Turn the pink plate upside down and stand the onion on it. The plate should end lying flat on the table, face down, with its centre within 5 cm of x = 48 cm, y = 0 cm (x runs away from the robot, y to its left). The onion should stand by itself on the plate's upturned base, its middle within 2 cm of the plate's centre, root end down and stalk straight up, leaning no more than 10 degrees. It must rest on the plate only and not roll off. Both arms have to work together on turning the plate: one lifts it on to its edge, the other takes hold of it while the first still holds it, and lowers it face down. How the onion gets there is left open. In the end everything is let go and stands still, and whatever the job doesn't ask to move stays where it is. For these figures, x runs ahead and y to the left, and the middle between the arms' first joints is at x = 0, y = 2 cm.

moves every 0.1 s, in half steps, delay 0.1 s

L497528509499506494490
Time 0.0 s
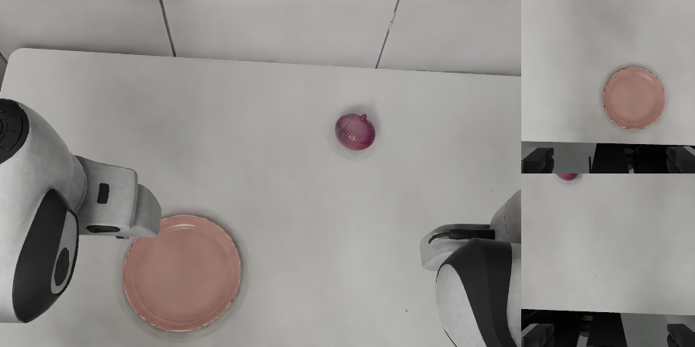C569 R572681289501600495600499498078e567591177 L446676299499600501600501497078e442591184

L497558515496512489491
L494584521495516483500
L496604525490520479496
L499614529490520477495
L501612530488520478495
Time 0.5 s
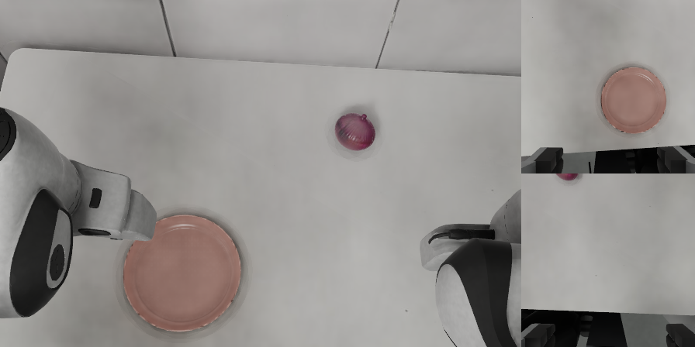C569 R572681289501600495600499498078e567591177 L444686302507600500599493487057e440589192

L501612530488520478496
L501610530490520477494
L500606533490520479500
L498604535490520479496
L497604539490520479494
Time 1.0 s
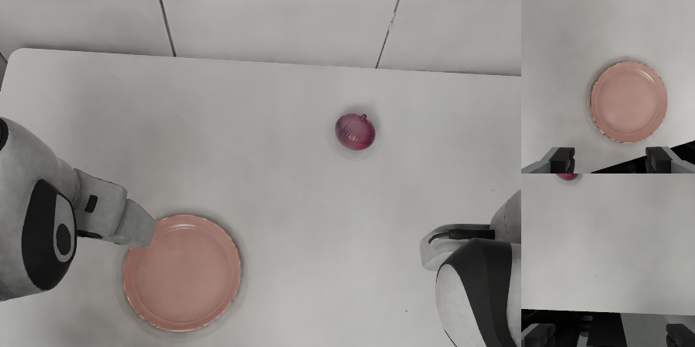C569 R572681289501600495600499498078e567591177 L444705305520598494595479476049e439585213

L495604540491520481500
L493608542491520483496
L491608540491520483494
L491604538491520485500
L491582532494514489507
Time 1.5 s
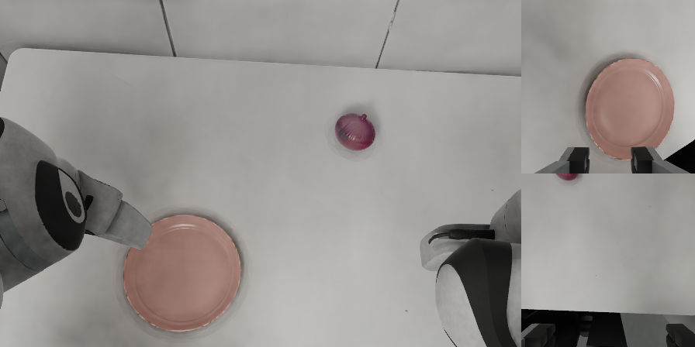C569 R572681289501600495600499498078e567591177 L443721310531594487587466465034e441587235

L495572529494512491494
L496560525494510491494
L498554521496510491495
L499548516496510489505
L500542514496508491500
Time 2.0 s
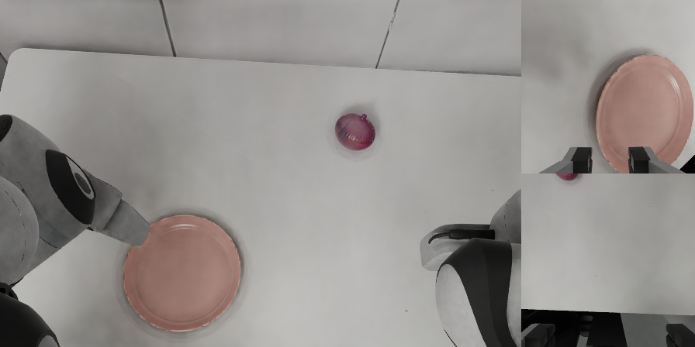C569 R572681289501600495600499498078e567591177 L442731314534593483583462460025e444592250

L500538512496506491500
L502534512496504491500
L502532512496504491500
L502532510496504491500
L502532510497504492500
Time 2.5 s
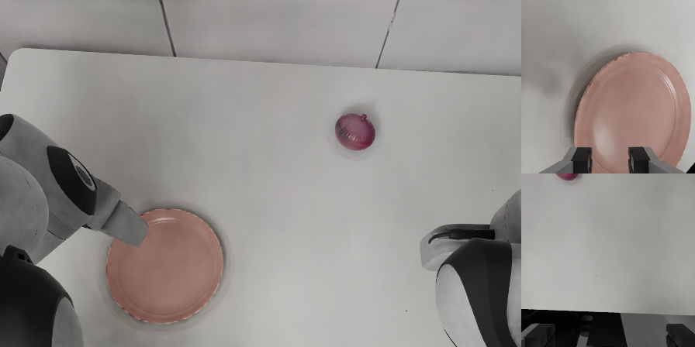C569 R572681289501600495600499498078e567591177 L442735315536591481581459457025e445595255

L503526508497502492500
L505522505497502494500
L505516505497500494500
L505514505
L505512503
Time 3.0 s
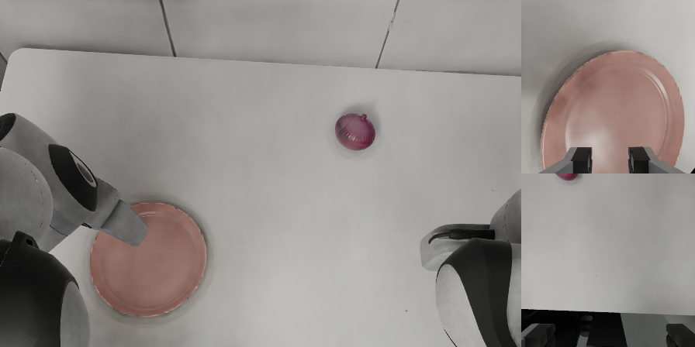C569 R572681289501600495600499498078e567591177 L441737315536591480580458457025e445596258

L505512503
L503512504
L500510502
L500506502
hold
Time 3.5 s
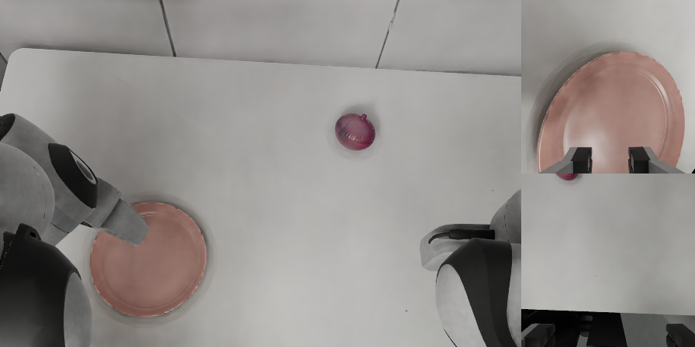C569 R572681289501600495600499498078e567591177 L442738316538590479579456458025e445597260

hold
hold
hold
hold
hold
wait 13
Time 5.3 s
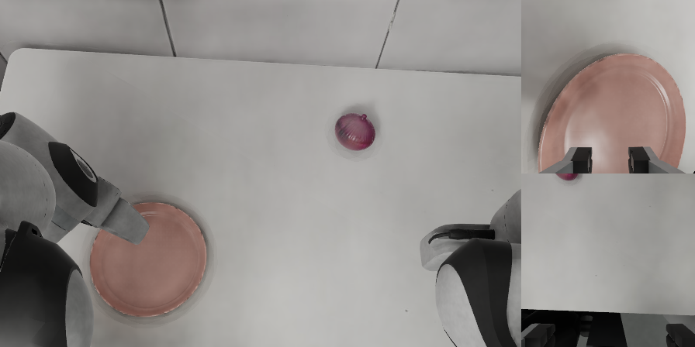C569 R572681289501600495600499498078e567591177 L442738316538590479579456457025e445597260

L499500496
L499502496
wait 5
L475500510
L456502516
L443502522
